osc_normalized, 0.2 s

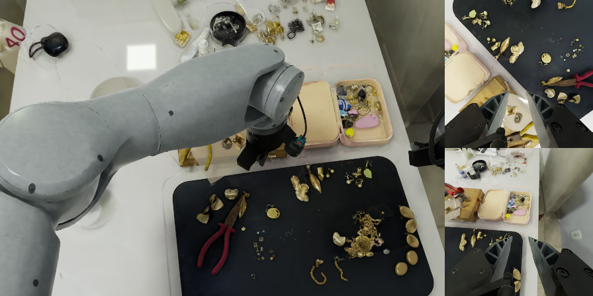R 406 -394 134, 56 7 -83, 12 -99 -1, 28. L 435 -116 77, 0 -12 -99, -76 65 -8, 30. Camera 99 -6 830, 43 -4 -90, -8 -100 0

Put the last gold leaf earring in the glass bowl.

[0.000, 0.000, 0.000, 0.000, 0.000, 0.000, 0.33, -0.077, -0.133, -0.029, 0.067, -0.020, -0.183, 0.28]
